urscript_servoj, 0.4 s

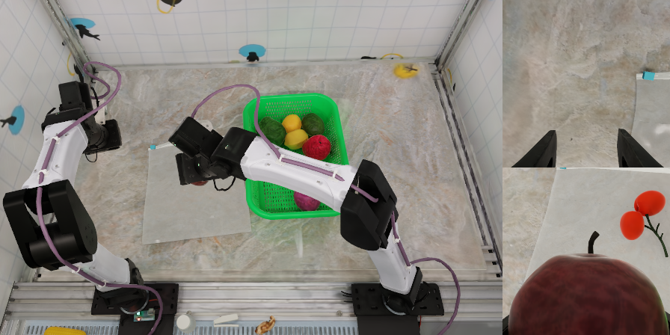R joints 62 119 109 -48 7 43, 265 153 176, 38 41 -83, 35 -89 -28, 68. L joints 13 90 69 -43 0 1, 365 396 143, 44 11 -89, 23 -97 0, 34. Camera -177 -10 947, 50 4 -87, 1 -100 -4
servoj([1.0896, 2.0716, 1.9031, -0.8322, 0.1300, 0.7585]) # right
rq_move(74) # right
servoj([0.2248, 1.5623, 1.1985, -0.7436, -0.0012, 0.0126]) # left
rq_move(164) # left

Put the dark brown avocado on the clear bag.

servoj([1.2375, 2.4139, 2.2165, -0.9050, 0.2527, 0.9419]) # right
rq_move(131) # right
rq_move(165) # left
